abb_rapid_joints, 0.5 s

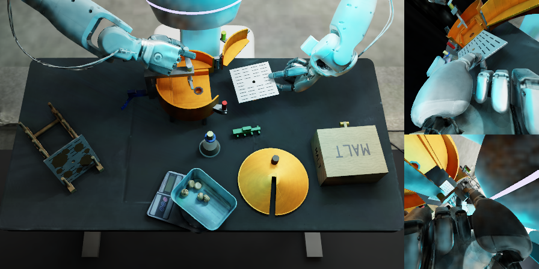R joints 105 -61 -30 122 -71 7 14, 251 -22 222, -51 50 -70, -74 -67 6, 13, tips -43 -85 196, -41 -106 196, -24 -78 97, -3 -79 92, 16 -86 82. L joints 78 -80 -21 100 5 19 -37, 269 231 94, -20 -97 -14, -11 17 -98, 2, tips -38 92 188, -39 101 188, -24 80 99, -4 81 93, 15 86 83. Camera 988 7 1223, -43 1 -91, 2 100 0
T_ROB_R: MoveAbsJ [104.8,-61.0,-30.3,122.3,-71.4,6.6,13.9], vmax, fine, tool0;
T_ROB_R: g_MoveTo 12.7;
T_ROB_R: Set_thumb [-42.6,-85.4,195.7];
T_ROB_R: Set_index [-41.0,-106.3,196.1];
T_ROB_R: Set_middle [-24.4,-78.1,97.4];
T_ROB_R: Set_ring [-3.2,-79.2,92.0];
T_ROB_R: Set_little [15.8,-85.8,81.6];
T_ROB_L: MoveAbsJ [77.8,-79.6,-21.4,100.4,5.0,18.9,-36.9], vmax, fine, tool0;
T_ROB_L: g_MoveTo 1.9;
T_ROB_L: Set_thumb [-38.3,91.8,188.1];
T_ROB_L: Set_index [-39.1,101.4,187.7];
T_ROB_L: Set_middle [-23.9,79.8,98.6];
T_ROB_L: Set_ring [-4.3,80.8,92.8];
T_ROB_L: Set_little [14.6,85.9,82.6];

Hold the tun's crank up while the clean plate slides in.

T_ROB_R: g_MoveTo 6.5;
T_ROB_R: Set_middle [-24.4,-78.2,97.4];
T_ROB_L: MoveAbsJ [77.2,-71.2,-21.4,94.9,7.1,24.5,-38.0], vmax, fine, tool0;
T_ROB_L: g_MoveTo 0.0;
T_ROB_L: Set_thumb [-38.4,91.6,188.2];
T_ROB_L: Set_index [-39.3,102.2,188.2];
T_ROB_L: Set_little [14.5,85.9,82.5];
